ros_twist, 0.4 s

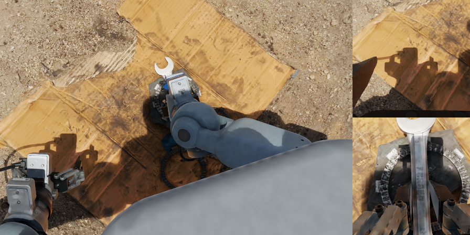R 388 -62 42, 44 0 -90, -1 -100 0, 23. L 306 235 194, 60 -21 -77, -33 -94 -1, 101. Camera 97 29 1208, 20 -7 -98, -31 -95 0

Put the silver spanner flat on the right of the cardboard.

right_twist: {linear: {x: 0.007, y: -0.049, z: 0.114}, angular: {x: 0.01, y: 0.06, z: 0.05}}
right_gripper: {position: 0.000}
left_twist: {linear: {x: 0.000, y: 0.000, z: 0.000}, angular: {x: 0.00, y: 0.00, z: 0.00}}
left_gripper: {position: 0.101}
